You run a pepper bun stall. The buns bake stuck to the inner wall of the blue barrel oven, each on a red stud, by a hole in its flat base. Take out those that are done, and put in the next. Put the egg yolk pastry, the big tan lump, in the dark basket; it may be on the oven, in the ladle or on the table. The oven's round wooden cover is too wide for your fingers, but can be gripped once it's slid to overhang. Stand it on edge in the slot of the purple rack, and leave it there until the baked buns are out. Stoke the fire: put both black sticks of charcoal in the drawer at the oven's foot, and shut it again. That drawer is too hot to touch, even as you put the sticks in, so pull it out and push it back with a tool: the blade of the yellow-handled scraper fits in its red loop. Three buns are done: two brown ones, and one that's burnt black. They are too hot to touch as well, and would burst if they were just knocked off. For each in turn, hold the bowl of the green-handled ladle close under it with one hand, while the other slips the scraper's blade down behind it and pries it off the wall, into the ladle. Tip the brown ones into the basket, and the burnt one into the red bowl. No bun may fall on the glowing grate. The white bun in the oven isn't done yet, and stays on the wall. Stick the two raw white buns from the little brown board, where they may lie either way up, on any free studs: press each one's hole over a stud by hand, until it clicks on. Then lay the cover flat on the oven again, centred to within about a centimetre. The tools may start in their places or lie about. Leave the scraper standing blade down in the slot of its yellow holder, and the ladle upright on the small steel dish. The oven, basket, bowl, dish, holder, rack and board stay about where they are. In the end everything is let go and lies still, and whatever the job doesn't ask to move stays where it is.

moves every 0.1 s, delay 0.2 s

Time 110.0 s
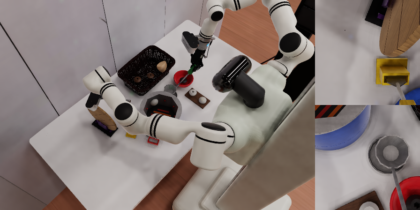C558 R539759465483598493461500592018e600655476 L468766396526597501523493597032e475678352

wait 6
R500507500
R500513500
R502513501
R502510501
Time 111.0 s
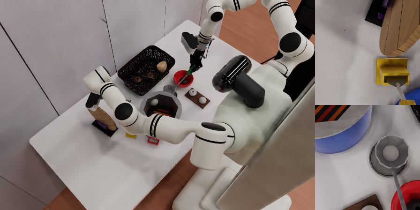C558 R538761464483598492461500592018e600656476 L468766396526597501523493597032e475678352

R501509501
R502509501
R501508501
R501507502
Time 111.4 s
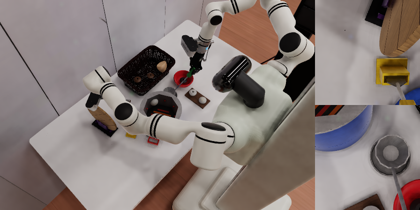C558 R538765464483598492461500592018e599658476 L468766396526597501523493597032e475678352

R501507502
R502507502
R502506501
R502504501500500500514
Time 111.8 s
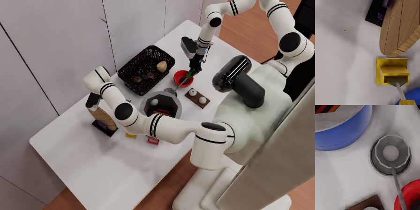C558 R538767464483598492461500592018e599660476 L468766396526597501523493597032e475678352

R501502502500500500513
R502501502500500500511
R502501502
R502501501
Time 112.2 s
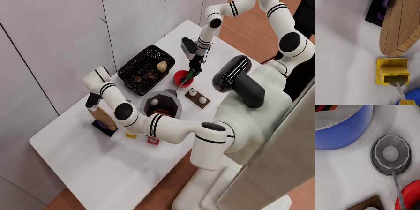C558 R538768464482598492461500592029e599660476 L468766396526597501523493597032e475678352

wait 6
R506487502 L497488500
R512473503500502500500 L495475500
R516472496502511501509 L494472501
R518477488503519501510 L494475501
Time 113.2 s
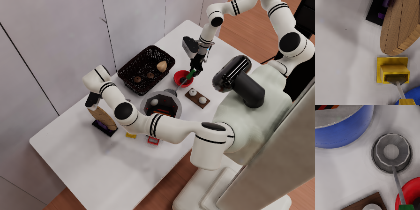C558 R541763464482598492462501592030e602657476 L467762395526597500524493597032e475676352

R517495484502520501515 L496482501
R514511485502522502511 L497487501
R515528481501521502512 L499493500
R512537480500520502507 L499497500
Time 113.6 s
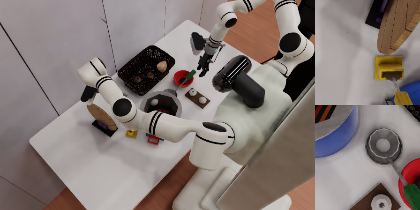C558 R549761458480598501495499600046e606652476 L465755396526597500524493597032e474672352

R512543480499520502505
R512545480500520503500
R511541482500518502500
R509535482499515502500
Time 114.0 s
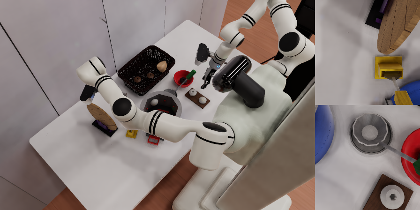C558 R554777452478597509529498596054e604665476 L465754396526597500524493597032e474671352

R506525488499511502500
R505518491499507501500
R501509496500503500500
R501503497
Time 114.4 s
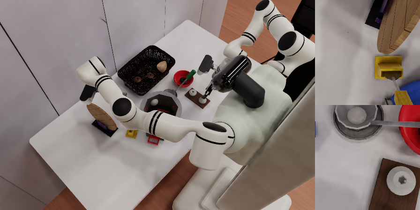C558 R557788448477597511545500589054e606681475 L465754396526597501524493597032e474671352

hold
hold
hold
R486500506
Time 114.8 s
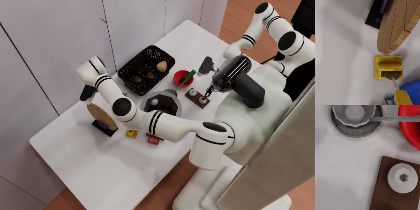C558 R557788447477597512545500589054e604683474 L465754396526597501524493597032e474671352

R474501513
R470499513
R478503508
R482506507
R485506505
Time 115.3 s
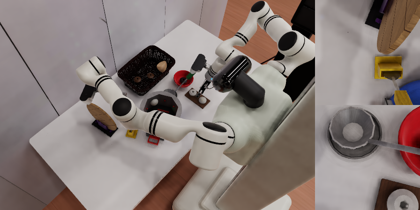C558 R548789452478597512546499589054e600681474 L465754396526597501524493597032e474671352

R487505503
R491503502
R494504500
R496506500
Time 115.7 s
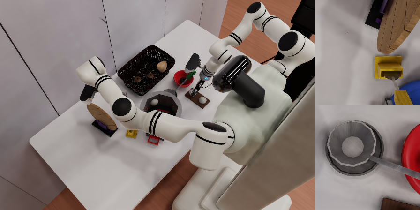C558 R543792455478597512546499589054e597682473 L465754396526597501524493597032e474671352

R497506499
R499506500
R499507500
R499507500
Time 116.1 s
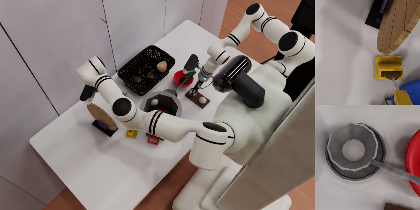C558 R542794455478597512546500589054e596683472 L465754396526597501524493597032e474671352

R499504500
R499502500
hold
R500501499500501501460
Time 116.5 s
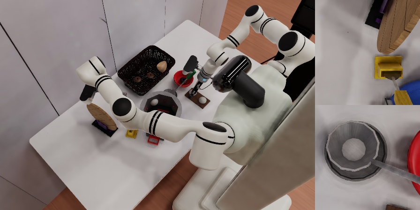C558 R542795455478597512546500589054e595685472 L465754396526597501524493597032e474671352

R500500499500501501460
R501500499500500500460
R500500500500500500461
R500500500500500500461
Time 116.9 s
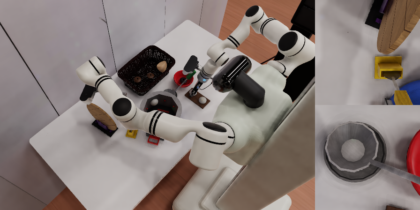C558 R542796455477597512546500589040e596685472 L465754396526597501524493597032e474671352

R500500500500500500461
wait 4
R498484498498501501490 L518491509499492498507
R496468496497501503490 L535481517498484496507
R487463493492503509490 L543477521498484495511
R482467488486506514490 L541478519498483495507
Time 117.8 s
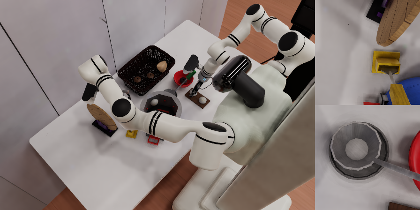C558 R541789453475596509546504589040e599682473 L472750400529596503510494599038e474671351

R481471485483507516490 L542478520499483496510
R482473484483507515490 L542478520499483496507
R481473483483507515490 L542478520500483496506
R480473482483506516490 L541478520500482496500
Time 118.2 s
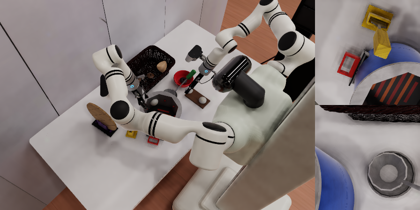C558 R532776446455589490549534580040e610676476 L490741408534594508481498598050e473670350

R480474482482507516490 L536481518501485496500
R479475483482508516490 L531484516501488497500
R479476482483507516490 L522488511500491498500
R479477481483507516490 L516491508501494498500
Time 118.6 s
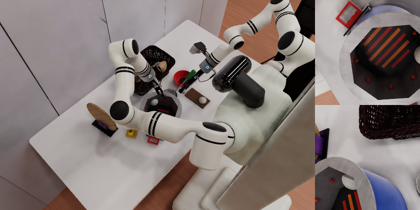C558 R523765437435571474544564563040e618676476 L504733415536592517457501590052e473669350

R477476480482507516490 L509497504
R475476478483507517490e494521496 L504500502
R474476477484507517490
R477480475482508516490
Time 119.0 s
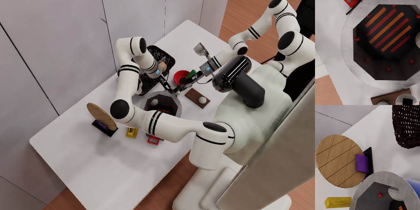C558 R514756429418547467532586541040e618681474 L508730417536591519452500588052e473669351

R478483475483508517490
R478483473484509517490
R480485475486508514490
R482486478487507513490
